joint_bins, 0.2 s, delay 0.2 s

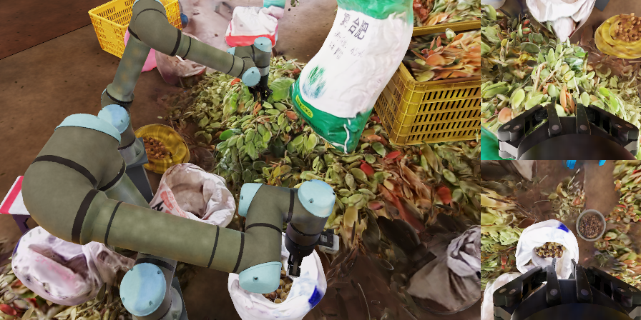R joints 62 -102 117 -104 -96 -174, 390 -437 532, -7 -8 -99, -55 -83 10, 35. L joints 85 -58 89 -121 -90 -37, 671 419 381, 0 0 -100, -53 85 0, 38. Camera 135 -687 1368, 24 60 -76, 93 -36 1

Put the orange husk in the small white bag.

128 128 128 128 128 128 99 128 133 131 121 128 128 110
